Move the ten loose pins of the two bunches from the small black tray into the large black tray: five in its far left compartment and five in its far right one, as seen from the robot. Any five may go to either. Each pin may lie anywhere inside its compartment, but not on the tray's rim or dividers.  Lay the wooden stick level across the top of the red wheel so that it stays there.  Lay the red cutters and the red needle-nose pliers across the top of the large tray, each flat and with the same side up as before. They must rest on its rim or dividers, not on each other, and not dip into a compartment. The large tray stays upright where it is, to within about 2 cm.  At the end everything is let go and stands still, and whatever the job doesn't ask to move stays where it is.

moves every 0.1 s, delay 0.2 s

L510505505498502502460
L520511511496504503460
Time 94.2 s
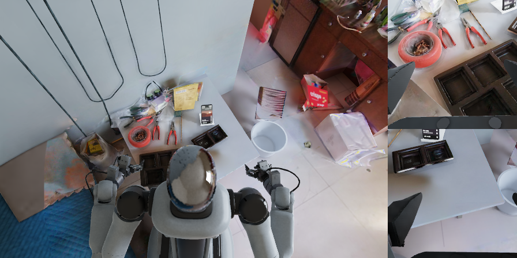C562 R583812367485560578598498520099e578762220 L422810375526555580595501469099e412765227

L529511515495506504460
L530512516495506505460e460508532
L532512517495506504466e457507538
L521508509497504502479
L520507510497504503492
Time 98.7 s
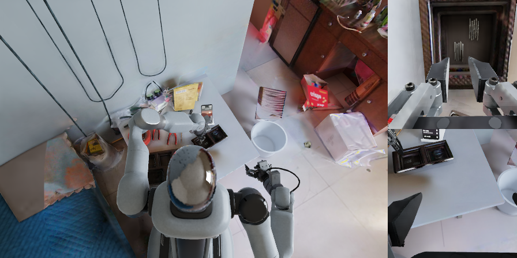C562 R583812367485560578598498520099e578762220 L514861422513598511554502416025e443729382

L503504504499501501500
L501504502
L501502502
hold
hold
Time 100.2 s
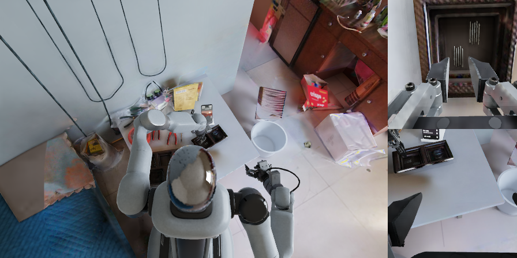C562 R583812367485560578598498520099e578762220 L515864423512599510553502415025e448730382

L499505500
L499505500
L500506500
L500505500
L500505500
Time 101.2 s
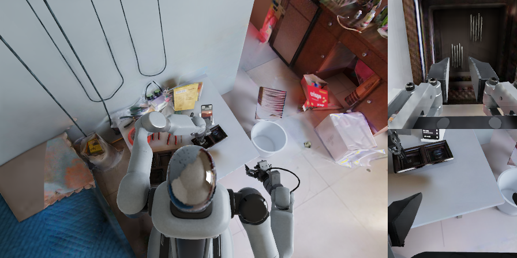C562 R583812367485560578598498520099e578762220 L514870422511599510553502415025e449734382

L501504501
L501504501
L502504501
L502504500
L500500500
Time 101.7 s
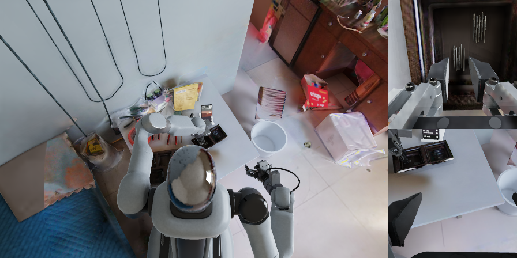C562 R583812367485560578598498520099e578762220 L514872422511599510553503415025e449736381

L500500500
hold
hold
L500501500500500500491
L500502499500500500491
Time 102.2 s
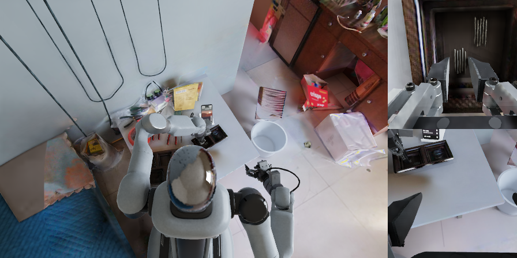C562 R583812367485560578598498520099e578762220 L514872423512599510553503415024e449737381

L500502499500500500488
L501501498500500500492
L501501498500500500495
L501501498
L501501498
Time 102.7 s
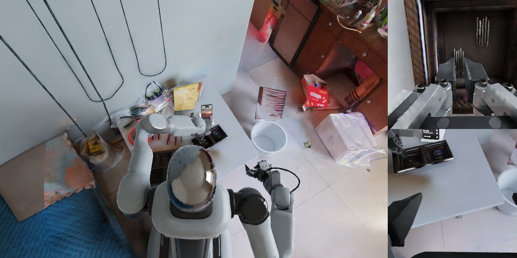C562 R583812367485560578598498520099e578762220 L514872423511599511553503415011e449737381

L500501498
L500492498
L500483498
L501469501
L501462502
L502475501
L501491499
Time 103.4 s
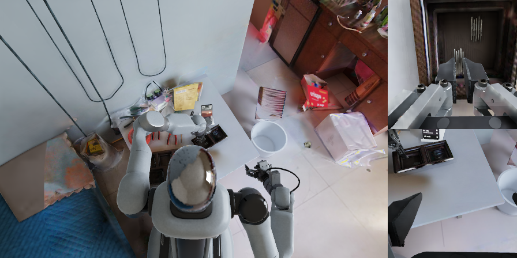C562 R583812367485560578598498520099e578762220 L514865422511599510553503415011e447733382

L499499498
hold
L499499502
hold
hold
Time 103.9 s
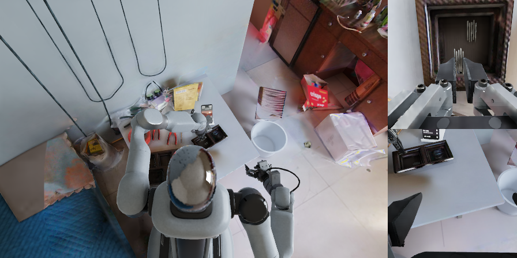C562 R583812367485560578598498520099e578762220 L514860422511599510553503415011e445728382

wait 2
L490499493
L480499485
L474499476
L475499472
L475499471e479482498
L485500480e493484499
L484499481
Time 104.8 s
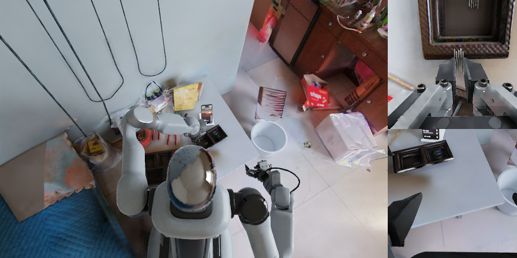C562 R583812367485560578598498520099e578762220 L503860415511599511554503416011e434724382

L478498479
L471499473
L484499482
L486502482e493490498
L480503480e489489496
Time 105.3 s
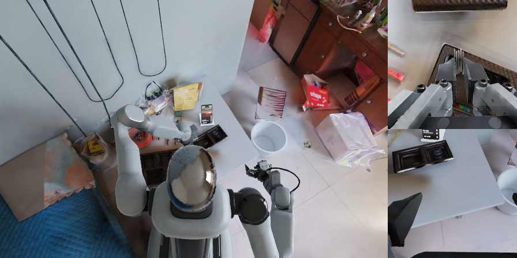C562 R583812367485560578598498520099e578762220 L492859405511599511554503416011e426718380

L474505476
L484503483
L494509491
L498515497
L497518496
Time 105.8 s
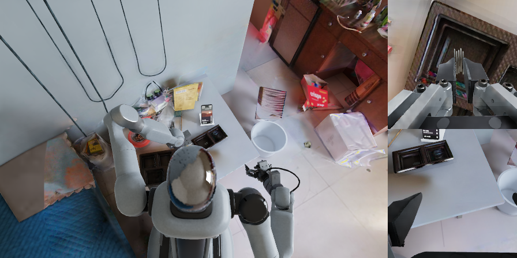C562 R583812367485560578598498520099e578762220 L483861397511599511553503415011e421716379

L499514498
L500511500
L499509500
L499508500
L500507499
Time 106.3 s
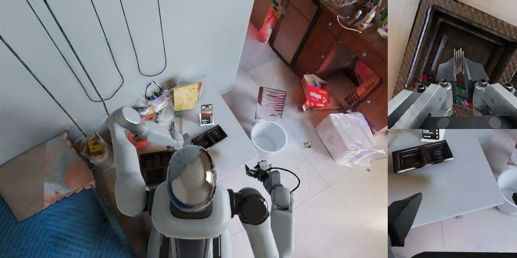C562 R583812367485560578598498520099e578762220 L483868396511599510553503415011e422721379

L500507500
L500507499
L500506499
L500503499500500499514
L500501500500500499514
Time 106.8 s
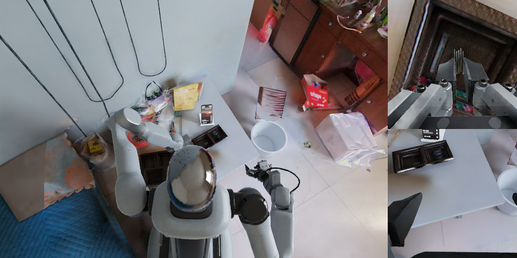C562 R583812367485560578598498520099e578762220 L482871396511599511553503415011e422723379

L500501500500500500510
hold
hold
hold
hold
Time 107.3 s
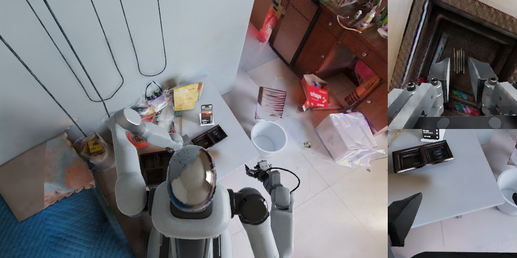C562 R583812367485560578598498520099e578762220 L482871396512599511553503415023e422723379

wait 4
L500488500
L500475500
L513466508501500498500
L525464514
L532477518
L534491520501500498500
L531499521
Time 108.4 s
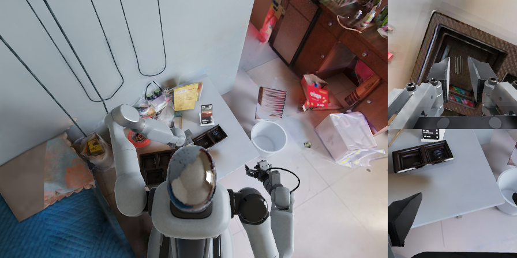C562 R583812367485560578598498520099e578762220 L488859400512599511553503415023e423716379

L530500520501499498500
L532499522
L530500521
L531499522501500498500
L529499522
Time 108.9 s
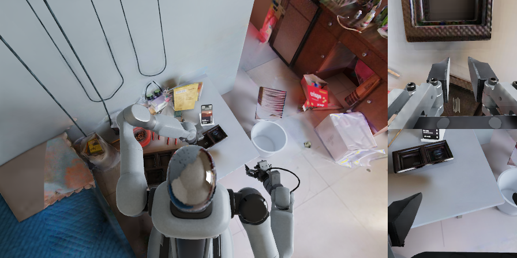C562 R583812367485560578598498520099e578762220 L502858408515598512554503416023e433718381

L525500519
L520500515501499499500
L514503512e507512500
L511506509e506513500
L512507506
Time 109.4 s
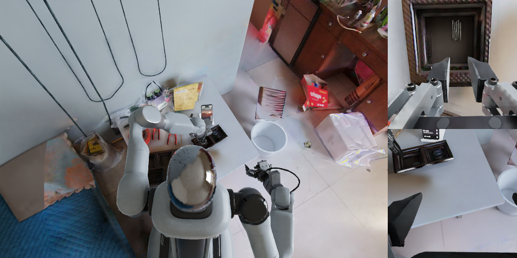C562 R583812367485560578598498520099e578762220 L517858417516598514554503416023e444723382

L510505506
L507504506
L505503505501500499500
L505503503
L505503503
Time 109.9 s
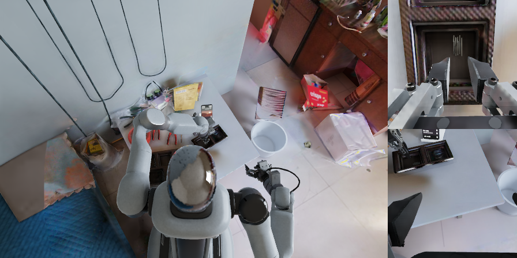C562 R583812367485560578598498520099e578762220 L521861420517598514554503416023e448728382

L505502504
L505502503
L504501501
hold
hold
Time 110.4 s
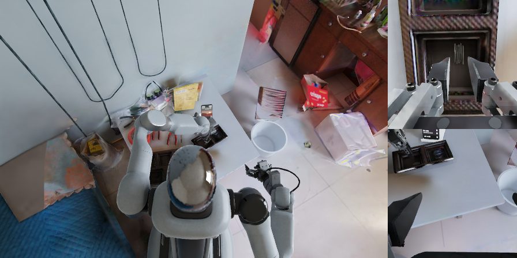C562 R583812367485560578598498520099e578762220 L523863422517597515554503416023e449731382

hold
L500502500
L500505500
L500506500
L501506500
L501506500
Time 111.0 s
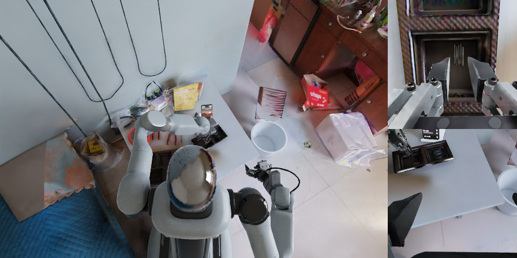C562 R583812367485560578598498520099e578762220 L523864422517597515554503416023e449732382

L501506499
L500506500
L500505500
L500505500
L501506500
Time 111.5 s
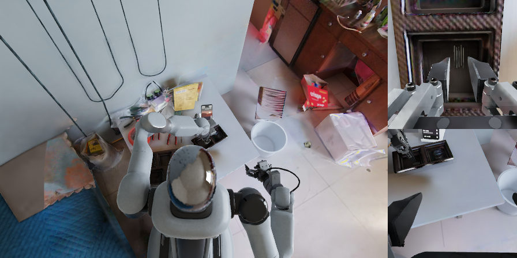C562 R583812367485560578598498520099e578762220 L523867422517597515554503416023e449736381

L501506500
L501506499
L500505499
L500506499
L500506500
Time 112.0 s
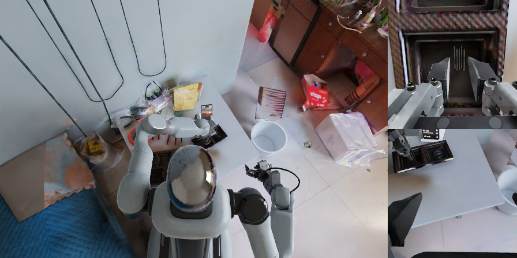C562 R583812367485560578598498520099e578762220 L524870422517597515554503416023e449739381

L501505500
L500504500
L500504500
L500504500
L500500500
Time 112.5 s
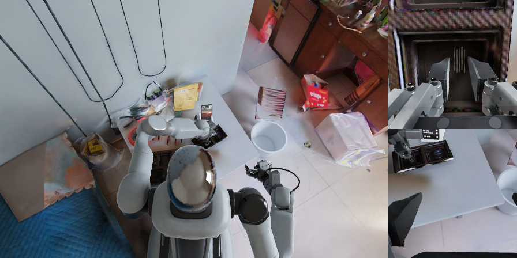C562 R583812367485560578598498520099e578762220 L524872422517597515554503416023e449742380

L500500500
hold
hold
L500501499500500500492
L500502499500500500492
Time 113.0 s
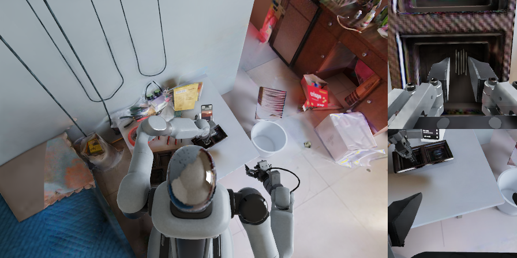C562 R583812367485560578598498520099e578762220 L524872423517597515554503416023e449742380

L500502499500500500488
L500501499500500500492
L500501499500500500495
hold
hold
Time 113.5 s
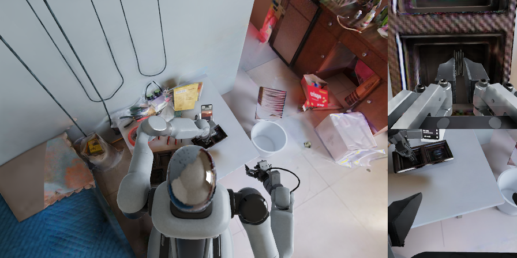C562 R583812367485560578598498520099e578762220 L524872423517597515554503416011e449742380

hold
L500492499
L500483499
L500470500
L500462501
L502474500
L502490499e500489502
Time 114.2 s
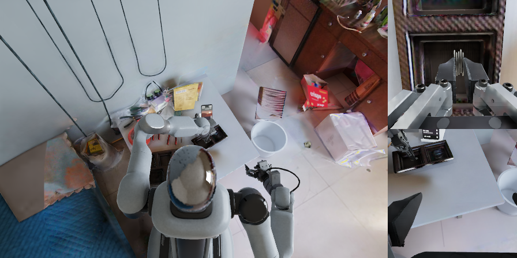C562 R583812367485560578598498520099e578762220 L524865423517597515554503416011e447738381

L500500498
hold
hold
hold
hold
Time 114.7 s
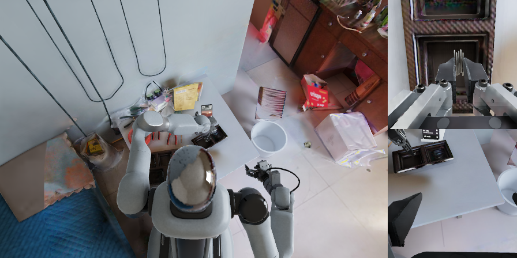C562 R583812367485560578598498520099e578762220 L524861422517597515554503416011e445734382

hold
L488499495500498500500
L476499491500495500500
L467500487500494500500
L468499484500495499500
L468499482499495499500e473486498
L480499487499497500500e489485500
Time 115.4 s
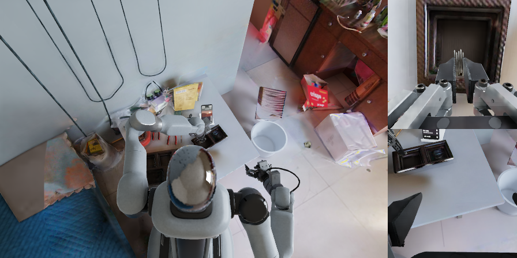C562 R583812367485560578598498520099e578762220 L514860420516597517560504420011e436732381

L479499489500497501500
L472499488500495500500
L463501485499494500500
L478500488499496500500
L480499488500496500500e489488497
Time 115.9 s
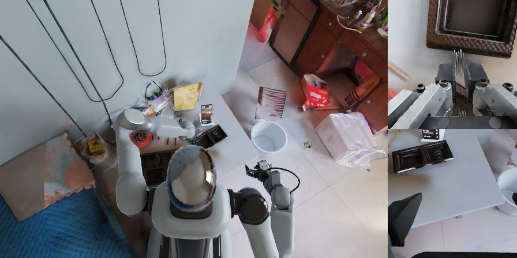C562 R583812367485560578598498520099e578762220 L500860414515597518567503426011e425727380

L473498487500495500500e484486495
L462500486500494501500
L478500489500496500500
L480500487499497500500
L473499487500495500500e482491492
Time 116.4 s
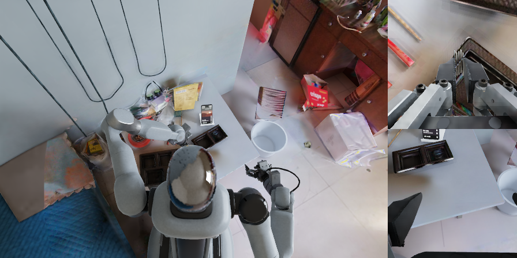C562 R583812367485560578598498520099e578762220 L486860409513597519574503432011e414723377

L463500486500493501500e476490489
L478500488499497501500
L479499489499497500500
L472498488500495500500
L464500485500493500500
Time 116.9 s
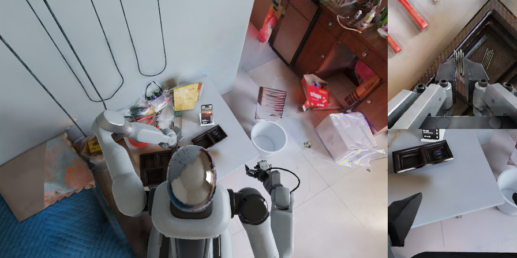C562 R583812367485560578598498520099e578762220 L473860404512597520579503438011e405720373

L480500489500496500500
L479499490500496500500
L473498489500495500500
L463500485500494500500
L479500489500497500500e480501484
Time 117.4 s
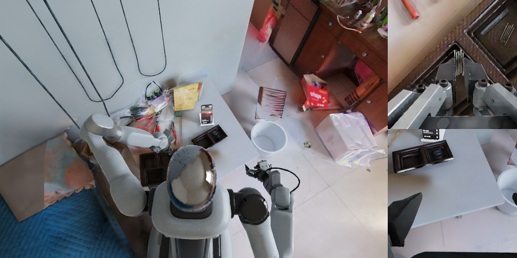C562 R583812367485560578598498520099e578762220 L459859399510597521584503446011e395718366

L479499489499496500500
L474498488500495500500
L465500486500493500500
L480500490500496500500
L480502490500497500500e483504480
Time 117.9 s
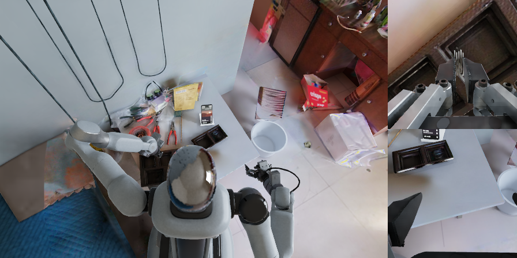C562 R583812367485560578598498520099e578762220 L444859393508597522589503454011e384717356

L474503489500495499500e478506474
L468506485499494500500
L481503489499497500500
L492509495
L497515499
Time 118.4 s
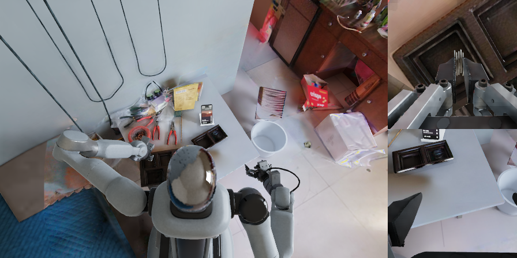C562 R583812367485560578598498520099e578762220 L431861388506597522592503462011e375719346

L496518498
L496515499e500512501
L497512499e499511499
L497509500
L498507500
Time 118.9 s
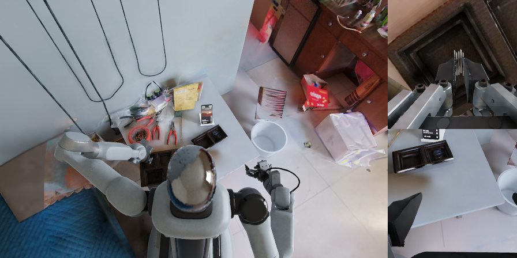C562 R583812367485560578598498520099e578762220 L429867387506597522592502462011e375722347

L498507501
L499507500
L498506500
L499505500
L499503500500500500513
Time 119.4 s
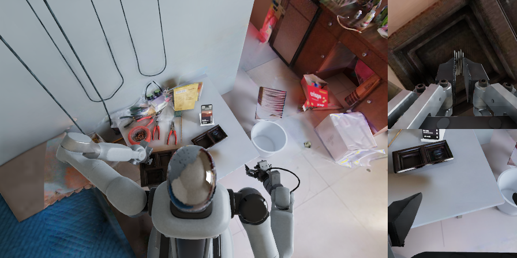C562 R583812367485560578598498520099e578762220 L429871387506597522593502462011e375724347

L500502500500500500513
L500501501501500500510
hold
hold
hold
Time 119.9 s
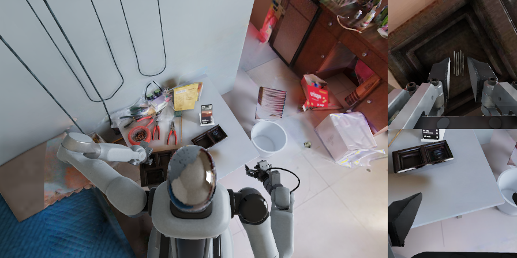C562 R583812367485560578598498520099e578762220 L428872387507597522593502462023e375725347

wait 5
L500488500
L500476500
L503464509499497500500
L504457515498495500500
L506470529500495500540e500492499
L506488535500494500540e508501512
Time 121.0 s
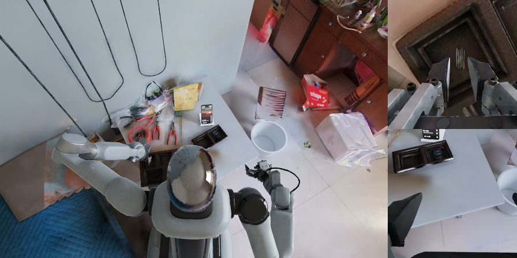C562 R583812367485560578598498520099e578762220 L428862388505598521594503465023e373721345

L503497534499494500530
L501498537500495500511
L502500538500495501500
L502501536499495501500
L502500537499494501500
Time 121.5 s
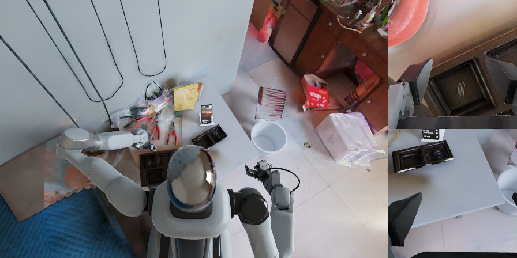C562 R583812367485560578598498520099e578762220 L431856404503598520597502475063e377719350

L501500538499494500500
L501499538500495500500
L500500538500494501500
L502500538499494501500e526501522
L502499537500494500500e526500521
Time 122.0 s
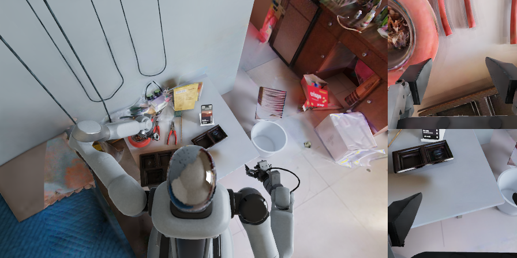C562 R583812367485560578598498520099e578762220 L433856422501598518599502484063e387721360

L499499539500494501500
L499499537499494501500
L502499533500495500500
L499499524501496500500
L499504517e518501511
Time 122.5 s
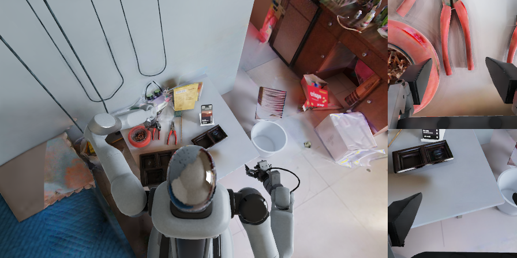C562 R583812367485560578598498520099e578762220 L436856439499599516600502493063e399723369

L502507514499498500500e521501512
L499506514
L498504513
L498505508
L500504507500499500500
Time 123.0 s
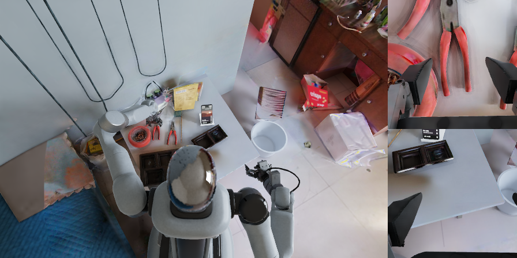C562 R583812367485560578598498520099e578762220 L436858446498599516600502497063e408725374

L501503507e513498506
L502503506e514497506
L500501508
L499500508500499500500
L500501504
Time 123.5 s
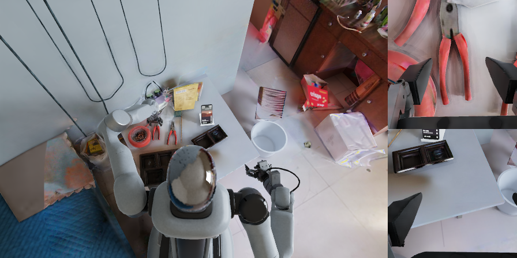C562 R583812367485560578598498520099e578762220 L437860449498599516600502498063e412726376

hold
hold
hold
hold
hold
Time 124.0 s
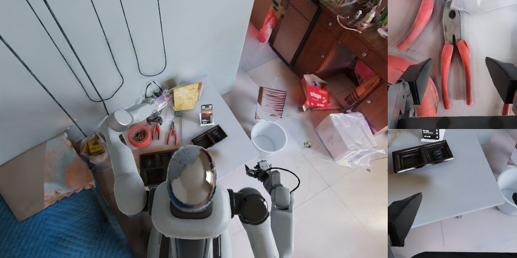C562 R583812367485560578598498520099e578762220 L436861451498599516600502498063e413727376

hold
L499506498500499500494
L497512497500498500494
L497516496500498500495
L498515498
L499515500
L499515501
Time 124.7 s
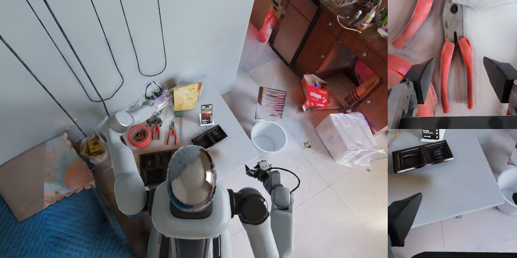C562 R583812367485560578598498520099e578762220 L436865449498599515600502501058e414730376

L498516501
L498516501
L498509501501499501460
L497502501501499501460
L498499501500500500460
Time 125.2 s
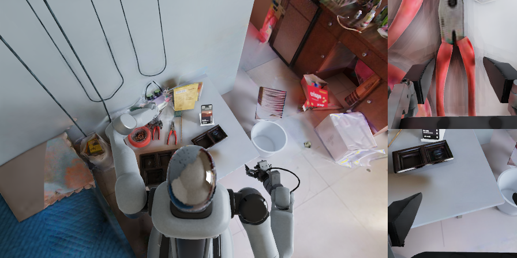C562 R583812367485560578598498520099e578762220 L436873449498599515600502501053e417736377

L499499500500500500460
L499499501500500501460
L499499501500500501460
L500499496
L500499492
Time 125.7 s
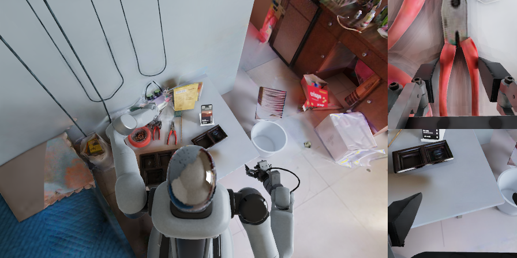C562 R583812367485560578598498520099e578762220 L436873449497599516600502501044e417736376

L501499489
L502499488
L502489491
L501479495
L501464497
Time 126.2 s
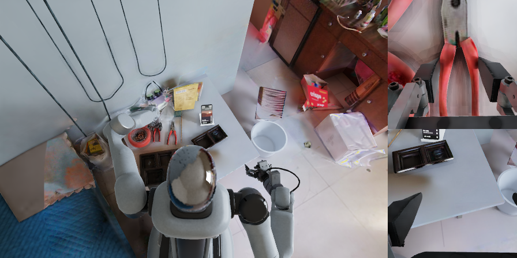C562 R583812367485560578598498520099e578762220 L436873445497599515600503501044e414733376

L501456495
L502472496
L503491498e493496496
L501501497e496503498
hold
